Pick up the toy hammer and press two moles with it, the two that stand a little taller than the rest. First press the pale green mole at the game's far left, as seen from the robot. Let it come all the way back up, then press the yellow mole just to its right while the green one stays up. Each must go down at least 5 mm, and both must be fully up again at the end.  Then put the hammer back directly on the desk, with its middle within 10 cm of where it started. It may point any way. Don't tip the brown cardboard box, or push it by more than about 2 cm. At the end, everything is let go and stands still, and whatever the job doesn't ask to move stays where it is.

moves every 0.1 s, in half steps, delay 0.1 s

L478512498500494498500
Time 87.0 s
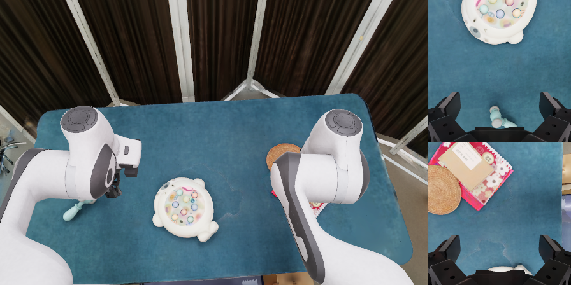C564 R564727327500600500497500400085e560643209 L437726330498600501496501400085e434642211

L456526496501486496500
L438536495503482494500
L442534496503484494500
L444532494503484494500
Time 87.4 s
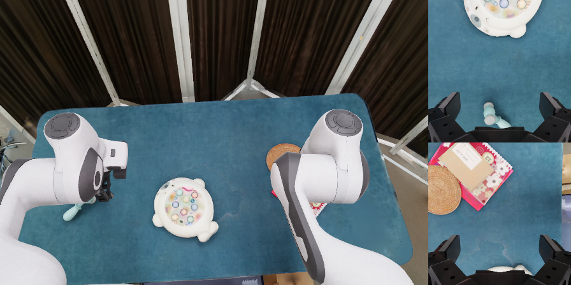C564 R564727327500600500497500400085e560643209 L429731329501600501505501400085e435642211

L442532496503484494500
L441536498503484494500
L441536498503484494500
L442534496503484494500
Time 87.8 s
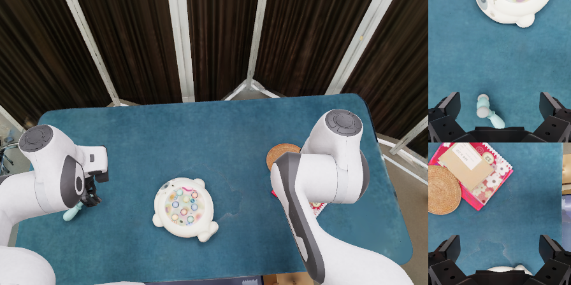C564 R564727327500600500497500400085e560643209 L416738328506600504520503402085e436642212

L442532496503484494500
L442534496501482494500
L442536496501482496500
L442536496503484494500
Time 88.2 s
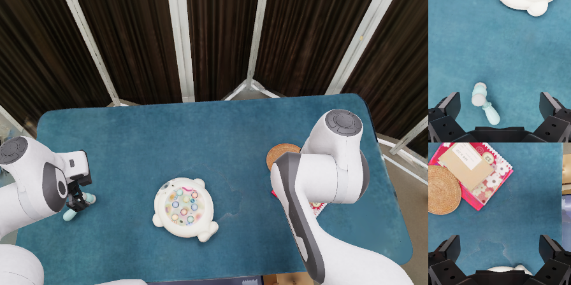C564 R564727327500600500497500400085e560643209 L404745326510599506533503406085e436640217

L443534498503484494500
L444536496503484494500
L445538498501484494500
L447540499503482494500
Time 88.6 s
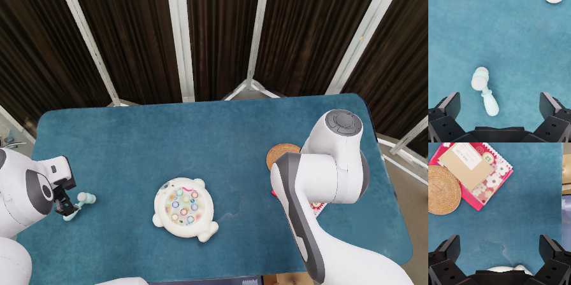C564 R564727327500600500497500400085e560643209 L392753325512599509545503411085e433637225

L445540498503482494500
L450544497503484494500
L452546497501484494500
L471528503501492496500
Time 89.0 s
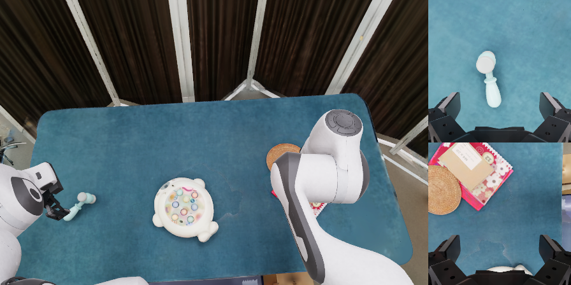C564 R564727327500600500497500400085e560643209 L381761324515598512557501418085e429635234

L481526505503492496500
L483528503503488496500
L476538496503490496500
L487524502
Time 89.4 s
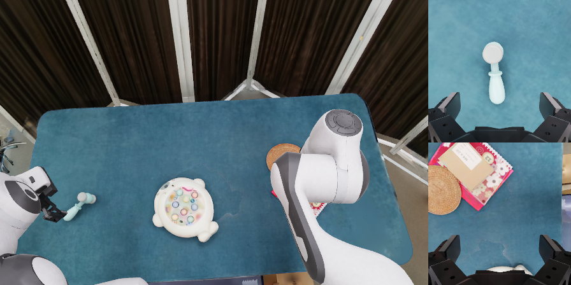C564 R564727327500600500497500400085e560643209 L376768323517598514563501422085e425635242

L497514508502496498500
L497518504500494498500
L498524500500494498500
L498520502
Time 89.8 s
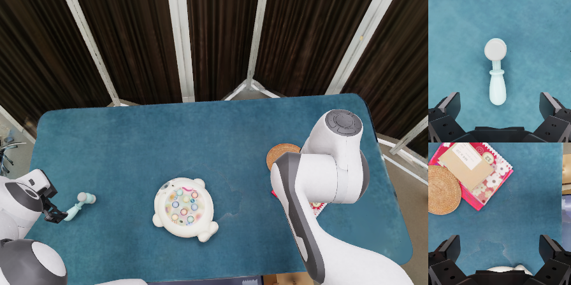C564 R564727327500600500497500400085e560643209 L375772323518597515565500424085e424635247

L497514504502496500500
L498516502500494498500
L498518500
L498514502500498500500
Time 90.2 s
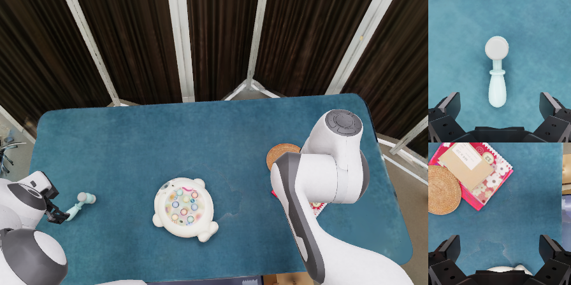C564 R564727327500600500497500400085e560643209 L375775324518597516568500426085e423635251

L495506503
hold
hold
hold
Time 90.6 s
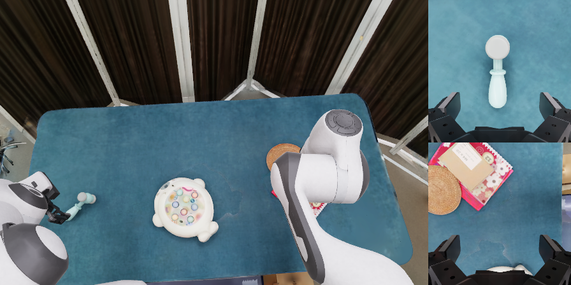C564 R564727327500600500497500400085e560643209 L375777324518597516568499427085e422636253

L501520504502500500462
L505540509502500500462
L506558511500500500466
L506556513500500500476
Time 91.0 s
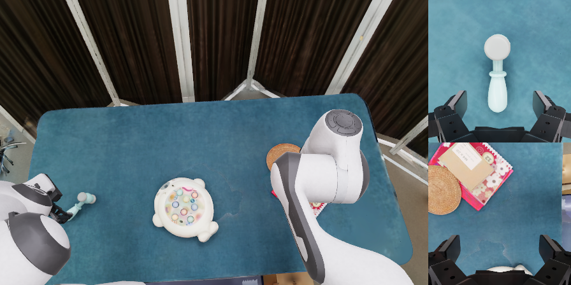C564 R564727327500600500497500400085e560643209 L376782324518597517568500427066e422636259

L502530511500500500486
L503526507
L505526509
L505536507
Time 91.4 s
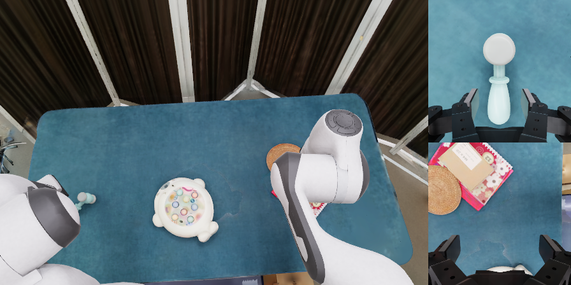C564 R564727327500600500497500400085e560643209 L377788326518597517568500427047e422639270

L501524506
L501512506
L502512502
L504518503
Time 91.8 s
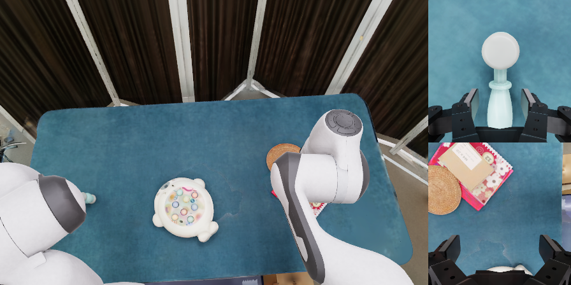C564 R564727327500600500497500400085e560643209 L378794327518597517568500427047e422642277

L501518504
L501514504
L502514502
L502512502
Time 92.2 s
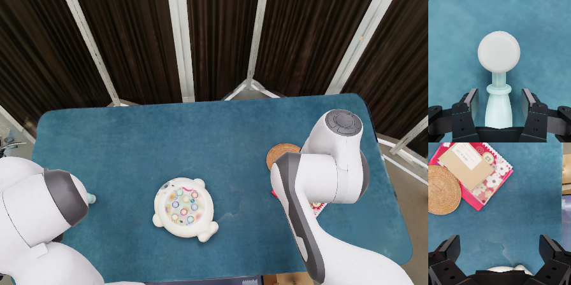C564 R564727327500600500497500400085e560643209 L378797327518597516568499427047e422643281

L499508504500502500460
L500504502502502500460
L500502502502500500460
L500502500500498500467
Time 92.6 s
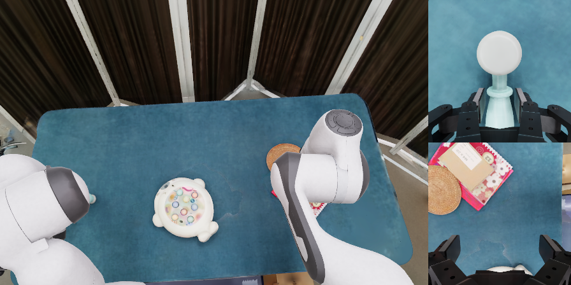C564 R564727327500600500497500400085e560643209 L378799328518597517568500426029e421644283

L500502498498500500475
L500502498498500500475
L502502498500500500475
hold
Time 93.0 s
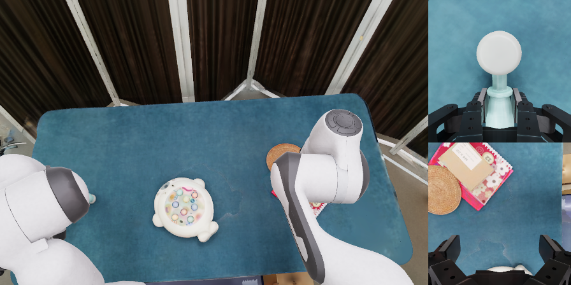C564 R564727327500600500497500400085e560643209 L378799328518597517568500427025e421644282

L502468498
L502436498
L506400501498500502490
L513394496495500503490
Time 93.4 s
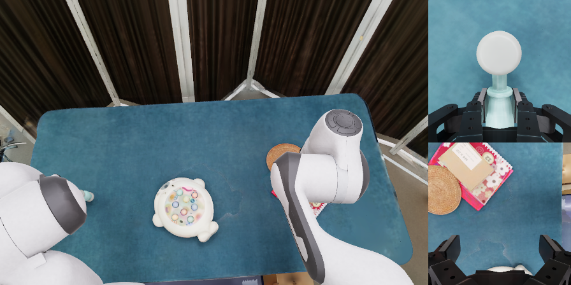C564 R564727327500600500497500400085e560643209 L378791328518597517568500427025e422640273

L529416495493500505490
L541436497495500505490
L553464497495500505490
L559476500495498505490
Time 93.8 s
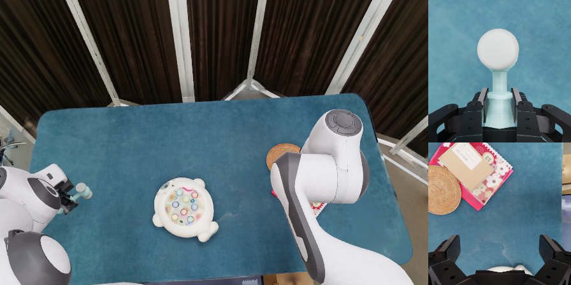C564 R564727327500600500497500400085e560643209 L385775328514598513568500426024e424635249

L567488500495498503490
L565494501495500503490
L565498501497500506490
L565498501497500506490
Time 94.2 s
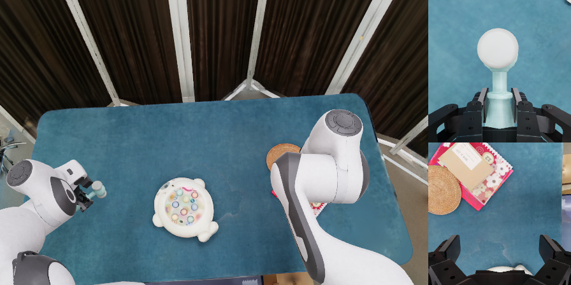C564 R564727327500600500497500400085e560643209 L398773329512599510568499426024e427635243

L567498502497500506490
L564498503
L566498504497498504490
L567500502497498506490
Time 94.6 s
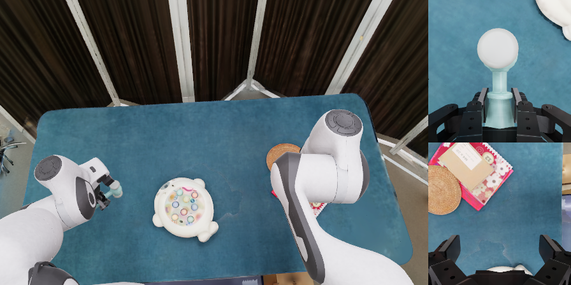C564 R564727327500600500497500400085e560643209 L412773329509599507568499426024e431635241

L566498504497500506490
L564498503497500506490
L564498503
L567500502497498504490
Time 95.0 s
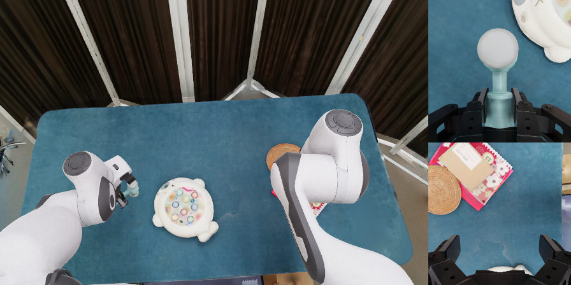C564 R564727327500600500497500400085e560643209 L425773330506600505568500426024e433635240

L567498502495498503490
L566498504495500505490
L566498506495500505490
L566500506
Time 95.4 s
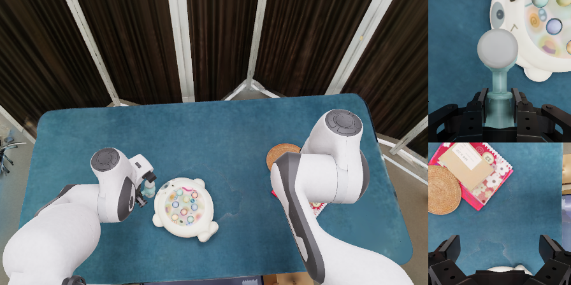C564 R564727327500600500497500400085e560643209 L439773330503600502568500426024e435634241

L538500503
L532500504500498502490
L532500504
L544500504
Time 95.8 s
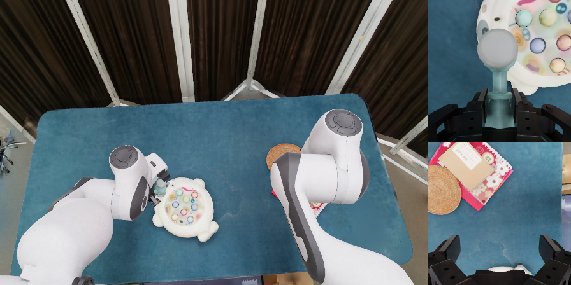C564 R564727327500600500497500400085e560643209 L449774331500600500568500427024e437634244

L524498502
L514498502
L518498501
L524498502
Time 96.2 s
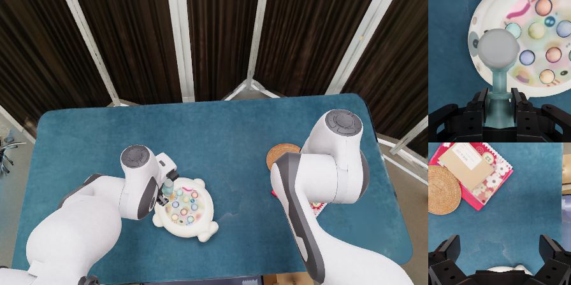C564 R564727327500600500497500400085e560643209 L455774331500600500568500427024e438634245

L520498502
L514498502
L514500502
L516500503
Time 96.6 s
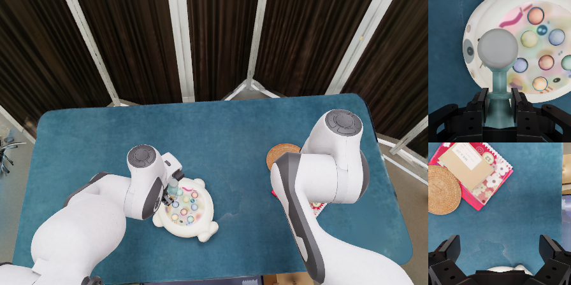C564 R564727327500600500497500400085e560643209 L459774331500600500568500427024e439634246

L514498502
L508498501
hold
hold
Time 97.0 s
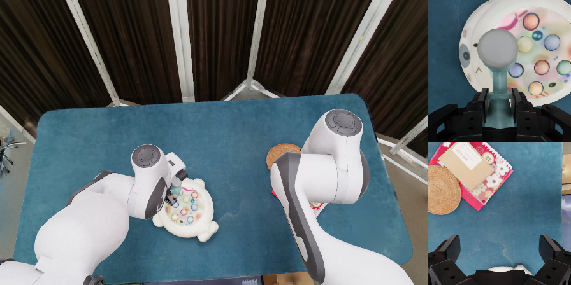C564 R564727327500600500497500400085e560643209 L461774331500600500568500427024e439634247

hold
L502504502508500491490
L503510505516500480490
L502516500521500475490
L502516498520500477490
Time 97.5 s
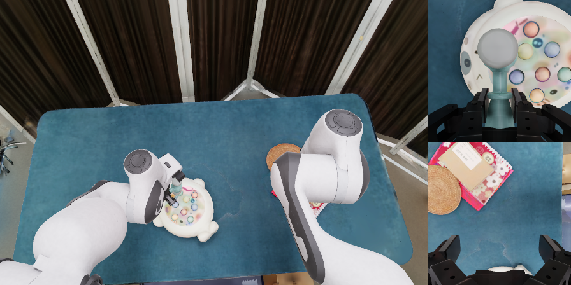C564 R564727327500600500497500400085e560643209 L461776332508599507568500427024e438634247

L508516501518502481490
L506520503515502486490
L502516502507500493490
L504510503
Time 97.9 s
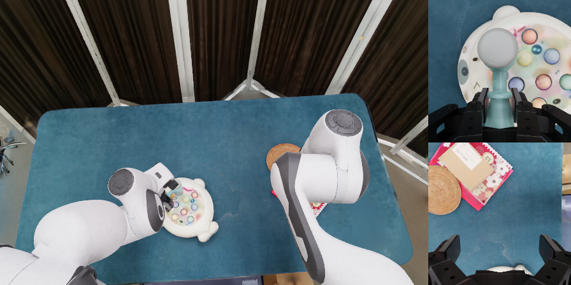C564 R564727327500600500497500400085e560643209 L462779332520596518568500427024e435634251

L503508505
L501514504
L500516502
L501514504
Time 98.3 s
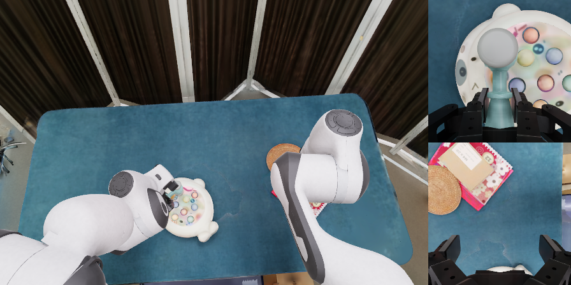C564 R564727327500600500497500400085e560643209 L462782332520596519568500427024e437635256

L502510502
L502504502
hold
hold
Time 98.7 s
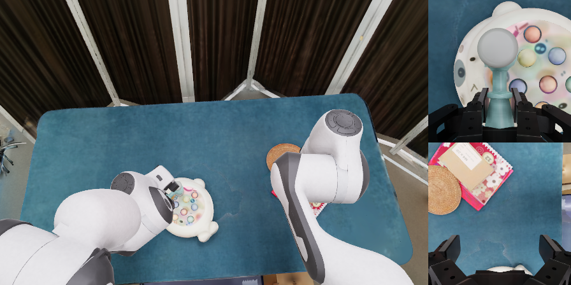C564 R564727327500600500497500400085e560643209 L462784332520596519568500427024e439635259

hold
L502478500
L502458498
L511458482
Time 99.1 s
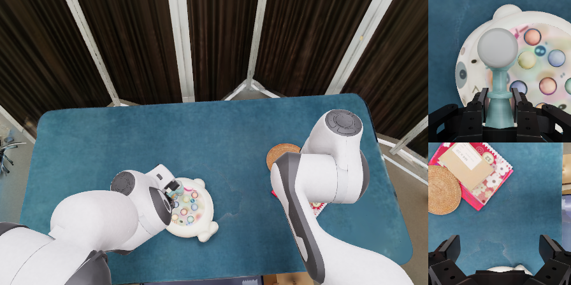C564 R564727327500600500497500400085e560643209 L463781333520596519568500427024e437635256

L520472469
L530498469
L525510476
L513516482
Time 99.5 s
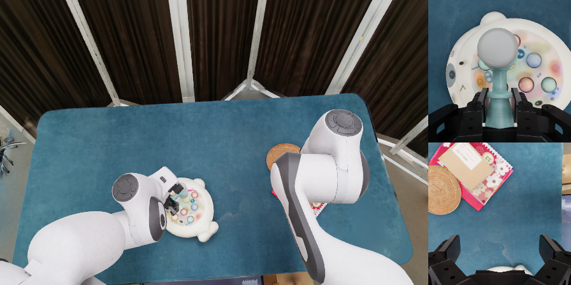C564 R564727327500600500497500400085e560643209 L467777328521596519568500427024e433634246

L508518491
L502518498
L500518502
L502516500
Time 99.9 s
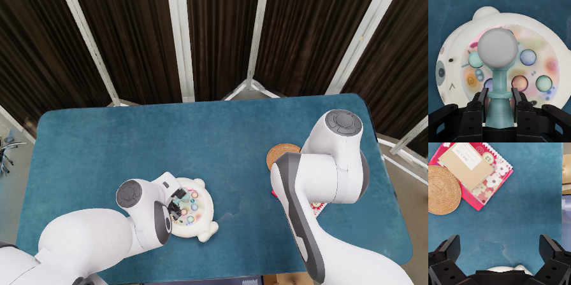C564 R564727327500600500497500400085e560643209 L468780326521596519568500427024e434634250

L504514501
L502514500e526502523
L502512502e527502517
L502506502
